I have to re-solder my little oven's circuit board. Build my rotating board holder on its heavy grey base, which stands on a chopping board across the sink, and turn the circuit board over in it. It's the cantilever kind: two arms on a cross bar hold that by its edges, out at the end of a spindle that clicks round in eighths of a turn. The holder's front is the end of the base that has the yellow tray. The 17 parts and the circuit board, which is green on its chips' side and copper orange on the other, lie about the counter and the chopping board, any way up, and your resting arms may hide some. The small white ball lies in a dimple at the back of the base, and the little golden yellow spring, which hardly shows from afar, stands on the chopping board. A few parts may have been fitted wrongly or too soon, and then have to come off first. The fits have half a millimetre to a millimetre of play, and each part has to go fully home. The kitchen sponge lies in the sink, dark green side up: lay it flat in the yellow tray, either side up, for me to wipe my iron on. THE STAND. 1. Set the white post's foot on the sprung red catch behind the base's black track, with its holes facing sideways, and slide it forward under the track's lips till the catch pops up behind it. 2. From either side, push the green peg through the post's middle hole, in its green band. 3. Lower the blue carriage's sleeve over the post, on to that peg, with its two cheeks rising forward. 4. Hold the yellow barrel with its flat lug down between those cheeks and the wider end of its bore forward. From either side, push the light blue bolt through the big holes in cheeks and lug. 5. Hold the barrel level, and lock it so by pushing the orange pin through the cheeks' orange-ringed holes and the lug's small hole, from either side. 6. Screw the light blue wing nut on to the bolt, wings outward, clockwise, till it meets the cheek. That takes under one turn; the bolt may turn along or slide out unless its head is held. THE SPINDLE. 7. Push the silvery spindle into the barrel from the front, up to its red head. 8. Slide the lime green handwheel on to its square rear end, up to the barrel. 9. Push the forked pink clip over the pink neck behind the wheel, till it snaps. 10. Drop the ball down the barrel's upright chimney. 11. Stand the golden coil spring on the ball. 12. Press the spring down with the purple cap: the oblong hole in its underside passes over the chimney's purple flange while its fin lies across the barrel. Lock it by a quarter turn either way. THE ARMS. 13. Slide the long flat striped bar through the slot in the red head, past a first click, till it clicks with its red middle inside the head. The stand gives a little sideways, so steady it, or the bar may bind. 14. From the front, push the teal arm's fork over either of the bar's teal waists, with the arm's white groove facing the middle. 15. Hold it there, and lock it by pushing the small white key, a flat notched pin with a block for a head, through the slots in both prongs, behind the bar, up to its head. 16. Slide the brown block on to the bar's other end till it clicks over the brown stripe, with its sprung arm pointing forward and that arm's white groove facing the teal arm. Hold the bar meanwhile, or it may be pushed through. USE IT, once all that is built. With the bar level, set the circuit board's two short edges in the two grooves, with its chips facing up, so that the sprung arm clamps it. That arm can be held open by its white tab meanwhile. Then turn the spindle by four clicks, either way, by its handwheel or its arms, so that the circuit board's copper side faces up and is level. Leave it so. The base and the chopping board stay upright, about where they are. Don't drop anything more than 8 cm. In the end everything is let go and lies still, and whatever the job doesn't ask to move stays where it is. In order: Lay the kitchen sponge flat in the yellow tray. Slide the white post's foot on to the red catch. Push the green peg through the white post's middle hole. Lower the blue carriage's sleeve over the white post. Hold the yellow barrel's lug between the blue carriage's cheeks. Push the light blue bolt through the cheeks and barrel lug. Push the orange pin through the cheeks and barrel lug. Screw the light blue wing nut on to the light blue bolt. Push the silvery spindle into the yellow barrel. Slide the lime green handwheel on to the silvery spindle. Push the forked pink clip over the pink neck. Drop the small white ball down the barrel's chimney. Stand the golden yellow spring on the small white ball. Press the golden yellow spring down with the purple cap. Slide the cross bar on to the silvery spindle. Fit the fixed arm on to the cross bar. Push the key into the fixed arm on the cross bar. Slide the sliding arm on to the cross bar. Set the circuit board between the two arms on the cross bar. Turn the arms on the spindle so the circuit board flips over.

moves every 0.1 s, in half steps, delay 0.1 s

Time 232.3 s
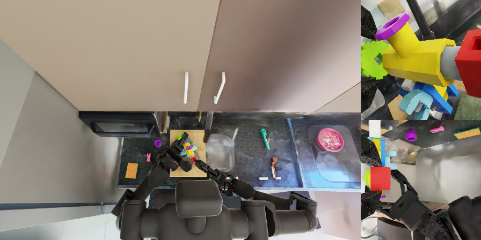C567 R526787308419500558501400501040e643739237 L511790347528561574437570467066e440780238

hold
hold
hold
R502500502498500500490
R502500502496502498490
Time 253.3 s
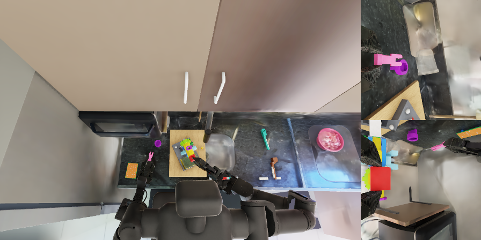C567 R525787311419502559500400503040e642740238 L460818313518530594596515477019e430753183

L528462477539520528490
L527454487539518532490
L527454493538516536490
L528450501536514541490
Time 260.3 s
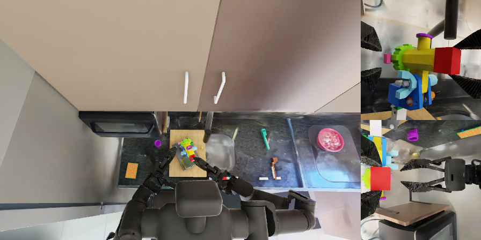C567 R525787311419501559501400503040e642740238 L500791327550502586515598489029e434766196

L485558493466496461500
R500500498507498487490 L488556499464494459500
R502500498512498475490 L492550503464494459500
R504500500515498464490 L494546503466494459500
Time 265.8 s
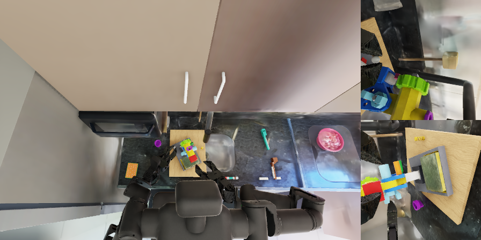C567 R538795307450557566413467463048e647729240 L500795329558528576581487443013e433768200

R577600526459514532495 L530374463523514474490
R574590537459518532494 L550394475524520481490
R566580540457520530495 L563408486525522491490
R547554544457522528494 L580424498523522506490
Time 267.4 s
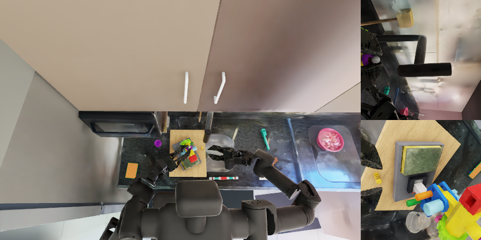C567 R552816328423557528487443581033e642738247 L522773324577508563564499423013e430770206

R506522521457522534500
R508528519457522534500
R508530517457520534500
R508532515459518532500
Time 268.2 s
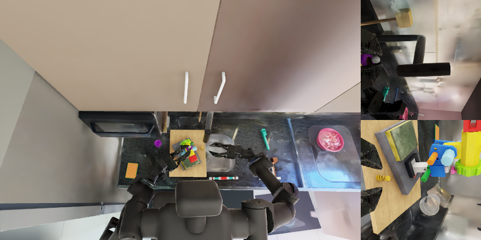C567 R556825334409533525525497597033e630755251 L522772324577507563564499423013e430770207

R500504500
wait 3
L500500496
L497502494
L497502494
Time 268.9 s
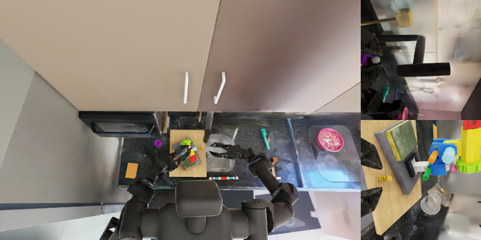C567 R556825334409533525525498597033e629756251 L522772323577507563564499423013e430770206

L498502496
hold
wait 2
R479508506 L500500500500500500514
R457516510 L500500500500500500514
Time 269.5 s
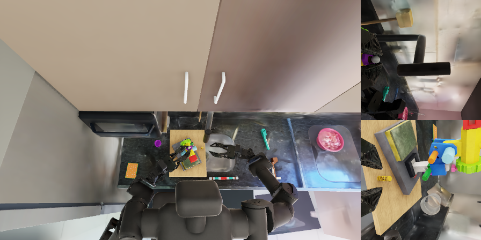C567 R555826335409533525525498597033e628757251 L521773323577507563564499423013e430770206

R449516511 L500500500500500500512
R459514510 L500500500500500500506
R469512511
R473510509
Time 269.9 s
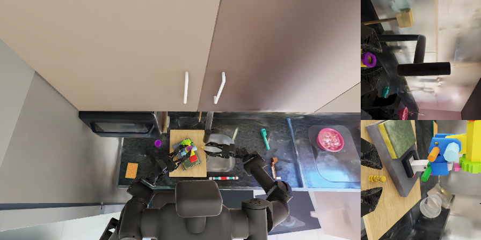C567 R547828336409533524525498597033e624760253 L521773323577507563564499423025e430770206

R484504506
R494502503
R500502502500502500468
R500502500500502500468
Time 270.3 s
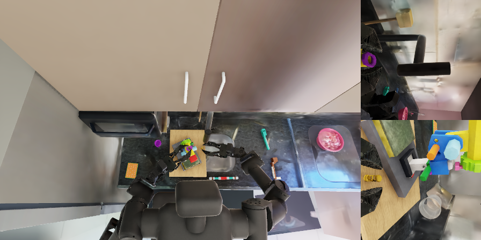C567 R544829338409533525526498597024e623761254 L521773323577507563564499423026e430770206

R500502498500500500477
R500502498500500500489
R500500498500500500489
R500500500500500500489
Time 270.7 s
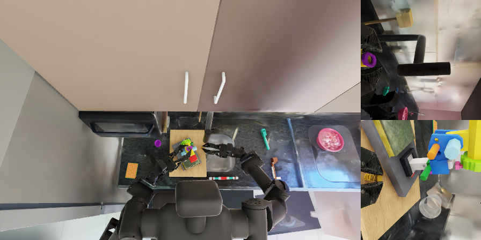C567 R544829338409533525526498597012e624760254 L521773323577507563564499423026e429769205

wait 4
R500480500 L489496493
R500460500 L480492484
R505426489502504498490 L465500475500496502500
R510406479502506496490 L455508472500494502500
R504392455502506496490 L438538480496484504509
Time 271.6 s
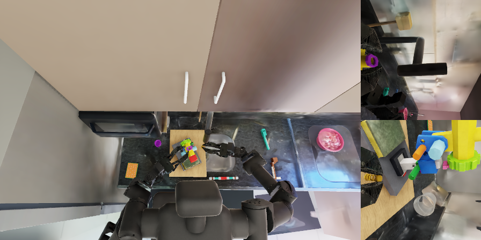C567 R544817336410534528529497596012e632752250 L515771319575507565565500424026e428765199

R492390442502508496490 L428560487494476505509
R479392432502506496490e559408452 L419588498491468509516
R475396430502504498490e548406461 L412602509489464513512
R468402437500506500490 L414606523487464515517
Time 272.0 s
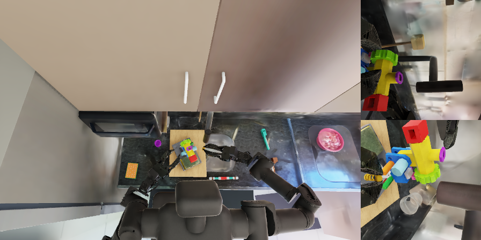C567 R541794326413534535535494594012e644734243 L499786320560514579580503440041e430760191

R466412441498506496490 L415604535485468516512
R465416451 L420602544485476512514
R466424459502502498490 L421598552487480509509
R463428472502504498490 L421600552487486507508
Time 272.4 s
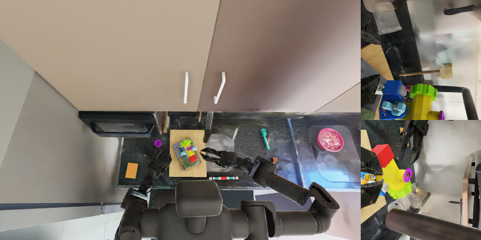C567 R534778317415536538539495592012e649720241 L483807327542527586589505455056e434763191

R457426474500504500490 L421600550488490503505
R442424504500504502490 L426592542490492501500
R429428529500504500490 L435582535492494499500
R435448549504502504490 L456554525496496498500
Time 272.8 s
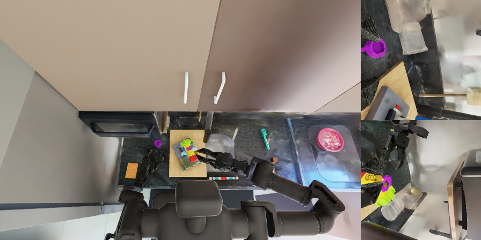C567 R525767317418540541543497590012e648721243 L469825335538534586591502459060e434768199

R449472553507500507490e457612536 L470534517
R477508534e471572515 L489514509
R489514511 L496506502
R498514500 L500500502
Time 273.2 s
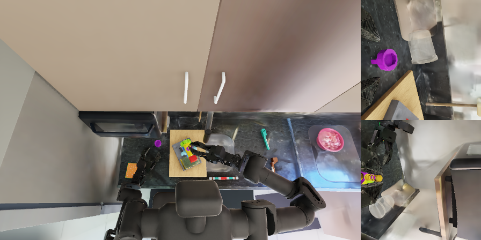C567 R519766323417536542543495590012e643736248 L465830337537534587592502460060e434770203

R498506498 Le492498503
hold
hold
hold
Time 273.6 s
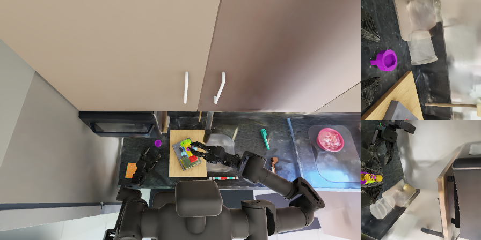C567 R519767323417536542543496590012e643737247 L465830337537534587592502460060e433770203

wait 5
R500504498
R502506498498500498490
R502508498
R500506500500500496490
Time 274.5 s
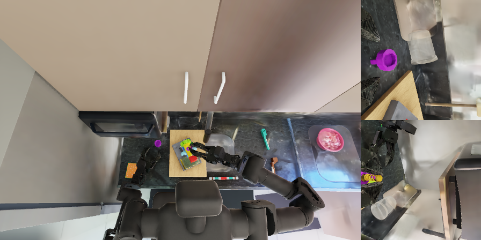C567 R519768323417537541543496590012e643737247 L465830337537534587592502460060e433770203

R500504500
R500502500
R500504500
R500508500
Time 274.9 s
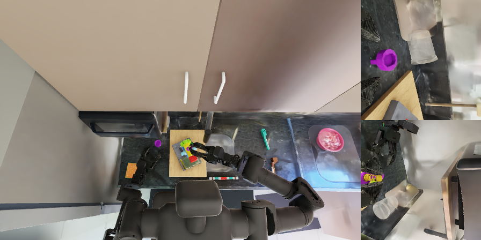C567 R519769323417538542543495590012e643737248 L465830337537534587592502460060e433770203

R500510500
R500506500
R500506500
R500506500
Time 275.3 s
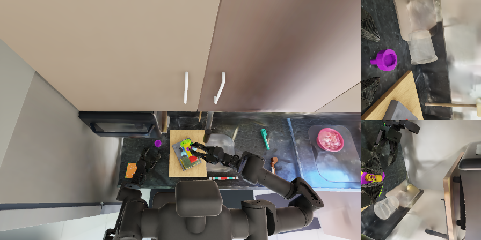C567 R519770323417538542543495590012e642738247 L465830337537534587592502460060e433770203

R500508500
R500508500
R500506500
R500506500
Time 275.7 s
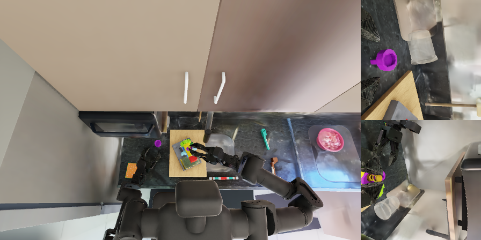C567 R519772323417538542543495590012e642738247 L465830337537534587592502460060e433770203

R500506500
R502508498
R502508498
R502508500
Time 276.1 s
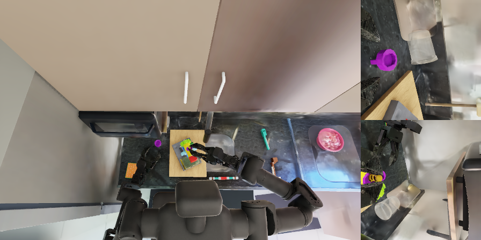C567 R519773323417538542543495590012e642738247 L465830337537534587592502460060e433770203

R500506500
hold
hold
hold
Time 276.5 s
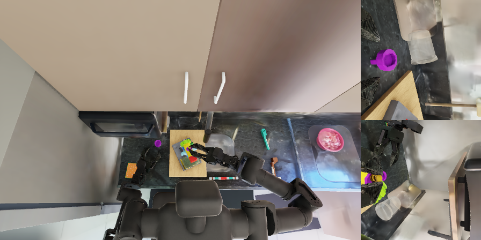C567 R519773323417538541543495590012e642739247 L465830337537534587592502460060e434771204

hold
R502500500500500500514 L510508521498500498500
R500500500500500500512 L518516540
R500500500500500500510 L521514546
L518512540500498500500
L515510531
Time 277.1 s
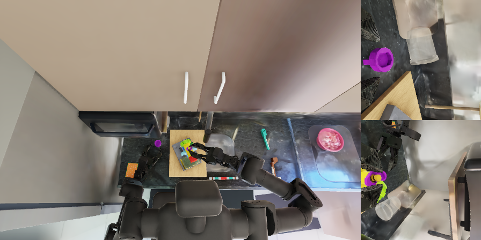C567 R519773323417538541543495590022e642739246 L468832344537535586592501461060e435774209

L515508527
L508506515
L503502506e493500509
L500502500500500500460e490498503
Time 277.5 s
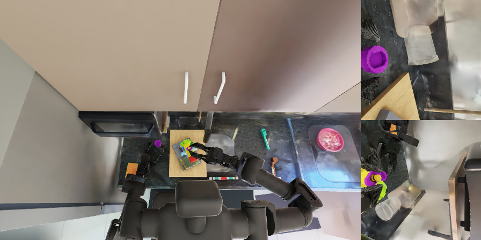C567 R519773323417538541543495590023e642739246 L470834348536535587592501461060e437776213

L500502498500500500460
L502500500500500500460
L502500500500500500460
L500500500500500500460
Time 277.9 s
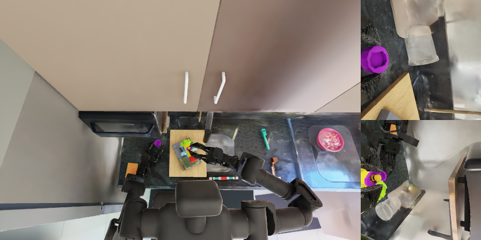C567 R519773323417538541543495590023e642738246 L470834348536535587592501461047e436775213

L500500500500500500460
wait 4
R513490491 L500486500
R524482481 L500472500
R535476472 L506450495501500494490
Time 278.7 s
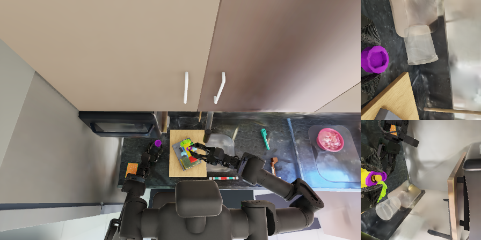C567 R521771321417538542543495590023e644734245 L471831348536535586592501461047e435775212

R539476466500498500500 L509438491501500490490
R507480451513496505522 L526430477498500476490
R475488436525496510522 L541426466496500464490
R447480469530496515533 L550424455491502455490
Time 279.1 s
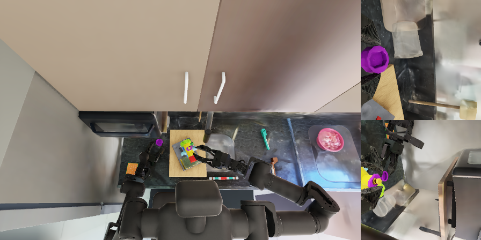C567 R523765314415529544542486590038e647727241 L476818344542529586591485461047e435773207

R436470521534498517523 L553424450489502449490
R448466543529498513515 L548420453489502449490
R465476534519494506506 L546424453485504449490e490478465
R486486520510496501500 L538422456483506451490e481476474
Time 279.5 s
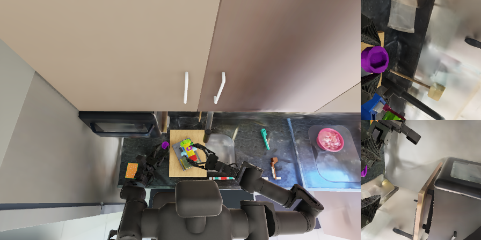C567 R513761318412515545540472587060e643739240 L488802335553519583577448463047e437770199

R495492511e492516497 L534424458483506453490
Re495510494 L531426465483506453490
L529428469481506454490
L524430476483508453490e483490496
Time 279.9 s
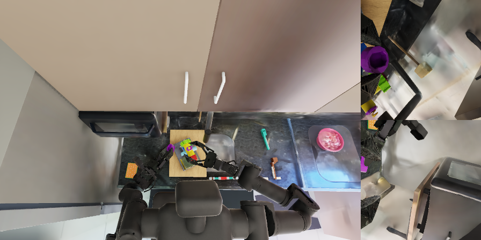C567 R512760319412514545540471587061e641742241 L496787327563509577551420468047e436767195

L524432479485508453490e480492502
L523440486485510453490
L527442489485510451490
L524444500489512453490
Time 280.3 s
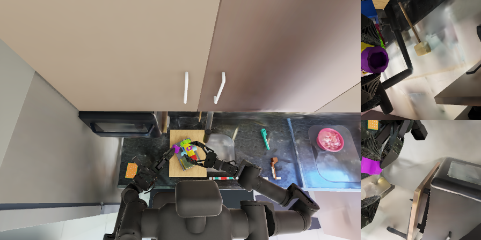C567 R512760319412514545540471587061e641743241 L501773323568494573516404476047e435767196

L526446503491512451490
L525452508493512454490
L525460508496512460490e496518537
L517474508499508474490e489510531
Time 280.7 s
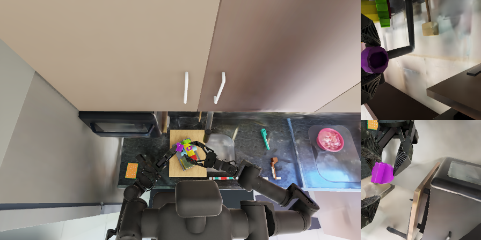C567 R512760319412514545540471587061e641743241 L506762324569474567482403481047e436770201

L513486507498506484490
L506492503499502492490
hold
hold
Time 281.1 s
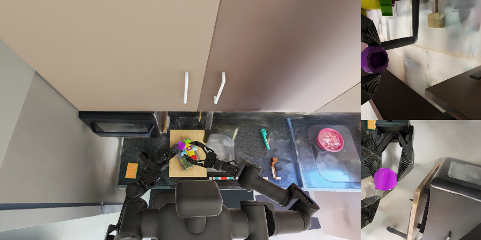C567 R512760319412514545540471587061e640743241 L508761325569470566476405482047e435771204

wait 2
R479504512500500496500
R460508524501500492500
R454494523
R460490518
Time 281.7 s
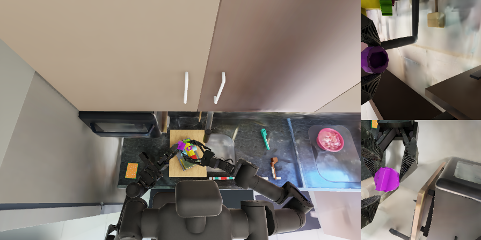C567 R507762323413517546539469587061e637748244 L508761325569470566475405482047e435771204

R479496510
R490496503
R498498500500500500460
R500498500500500500460
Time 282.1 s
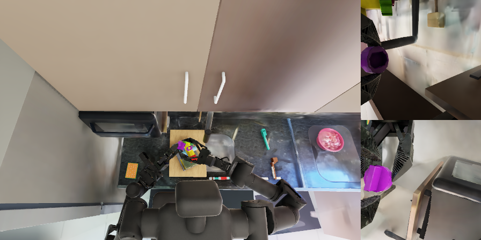C567 R504762324413517546539469587054e634752247 L508761325569470566475405482047e435771204

R500498500500500500460
R500498500500500500460
R500498500500500500460
R500498500500500500460
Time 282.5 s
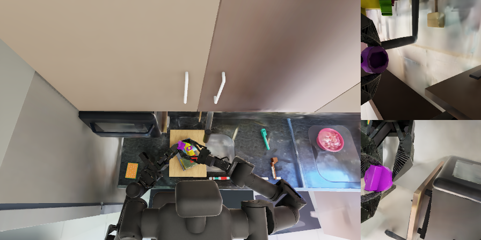C567 R505762324413517546539469587047e633752247 L508761325569470566475405482047e435771204

hold
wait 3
L500500500500500500514
L500500500500500500514
L500500500500500500513
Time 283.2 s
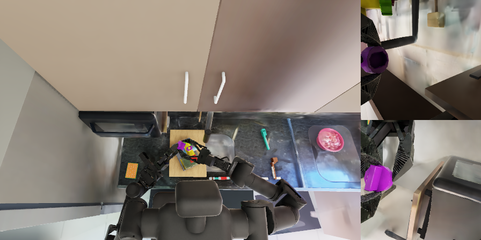C567 R504762324413517546539469587047e634752247 L508760325569470566475405482054e435771204

L500500500500500500506
hold
hold
hold
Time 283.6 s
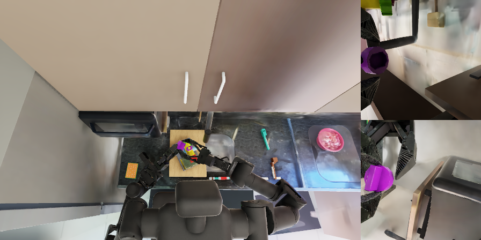C567 R505762324413517546539469587047e634752247 L508760325569470566475405482060e435771203

L487506487
L473512475
L460520464
L454522458
L460522466
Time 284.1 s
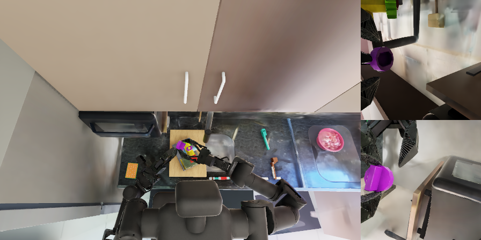C567 R505762324413517546539469587047e634752247 L501763318569469566474405481060e432767199

L469520473
R495506494503496486490 L484512485
R491514491503490470490 L494506497
R485506487508482459490
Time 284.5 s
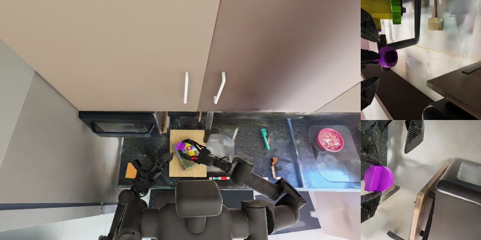C567 R504764323414524544535466587047e633751250 L498765315569469566475405482060e430764195

R483498488514476454490
R483490488518472456490
R483488490518468458490
R485490491518464460490
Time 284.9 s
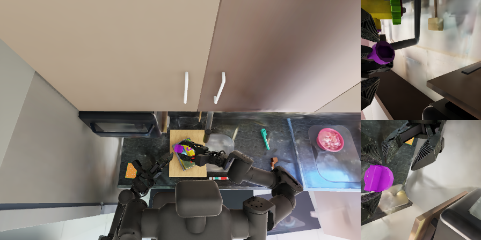C567 R502767319420552530502452588047e629745267 L498765315569470566475405482060e430764195

R489490495518464462490
R498494498518462462490
R498494498518460464490
R502494504519460466490e475448553
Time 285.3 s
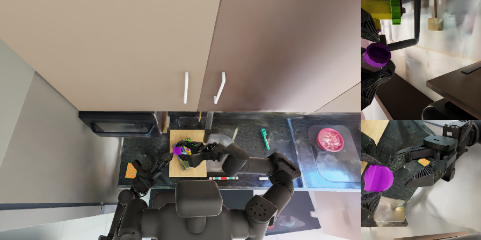C567 R501767317430570515464447577047e625735282 L498765315569470566475405482060e430764196

R504496504517458466490
R506496503515456468490
R507496505515456470490
R511496509515456472490
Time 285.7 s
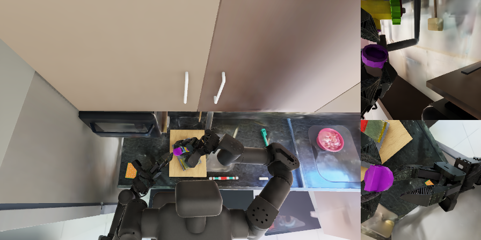C567 R503767316445583503431453555047e620726291 L498765315569470566475405482060e430764196

R513498509513456473490
R515498513513454473490
R515498511512454475490
R517498512512454477490e457486528
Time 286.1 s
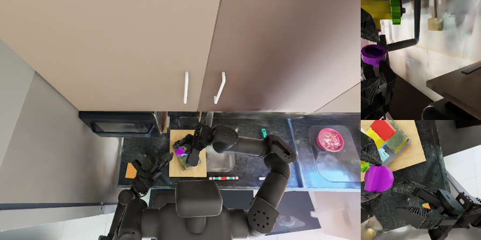C567 R506767317463593495409465523047e613719297 L498765315569470566475405482060e430764196

R517500512512454477490e454488527
R515500513508456481490
R515500511508458483490
R517502510506462483490
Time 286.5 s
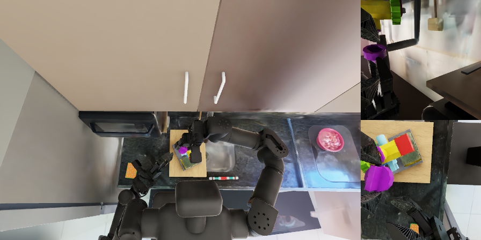C567 R511767319479597492403478489047e605716302 L498765315569470566475405482060e430764195

R517502508507462485490
R517502510507462487490e467454515
R517502510505462487490e467448515
R522500516507464485490
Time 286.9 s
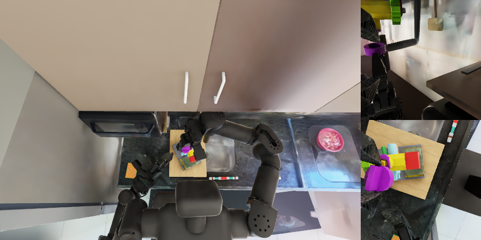C567 R514768320489599492407487465047e599711305 L498765315569470566475405482060e430764195

R520502514507464487490
R519504510505464489490
R517506510505466491490e471462507
R511514507503480494490e482460504
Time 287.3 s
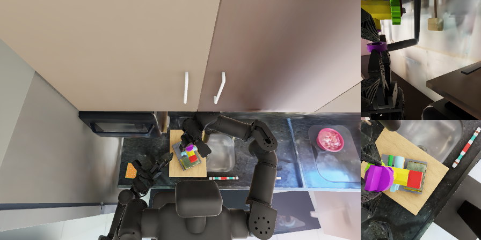C567 R519769322499600494421496439047e593706307 L498765315569470566475405482060e430764195

R509516509504492496490
R504512502
R502506498e498494500
Re498490500
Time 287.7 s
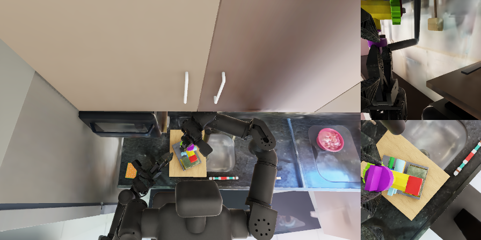C567 R519771323501600496423498436047e591702307 L498765315569470566475405482060e430764195

hold
hold
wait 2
R498504500506504499490
R496508502512508499490
